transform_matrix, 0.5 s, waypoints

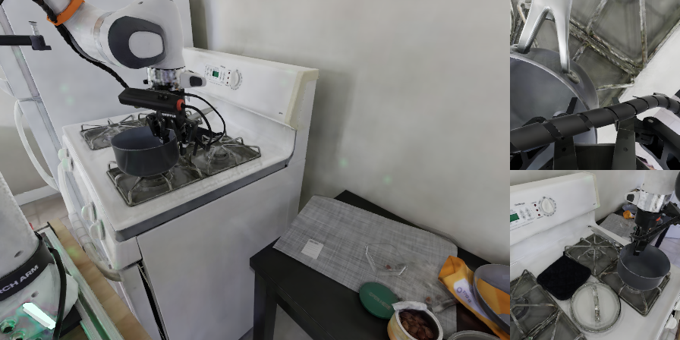R 389 92 91, -2 5 -100, 42 -91 -5, 45. Camera 65 -474 404, 65 55 -52, 66 -75 2
matrix: 0.907 0.421 -0.016 0.389 0.421 -0.906 0.047 0.092 0.005 -0.049 -0.999 0.091; gripper: 0.045

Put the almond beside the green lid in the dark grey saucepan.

matrix: 0.921 0.388 -0.014 0.392 0.389 -0.921 0.041 0.059 0.003 -0.043 -0.999 0.172; gripper: 0.028
